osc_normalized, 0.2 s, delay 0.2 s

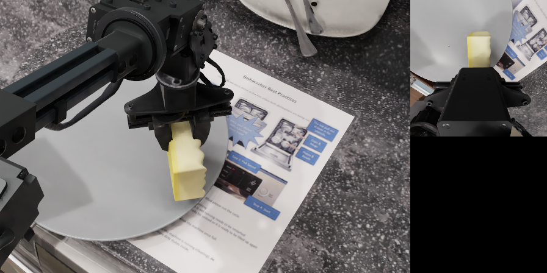R 276 43 93, -3 1 -100, 71 -71 -3, 20. Camera 21 -160 579, 45 31 -83, 56 -83 0

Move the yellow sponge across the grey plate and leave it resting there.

[-0.010, 0.045, -0.023, 0.000, 0.002, 0.005, 0.70]
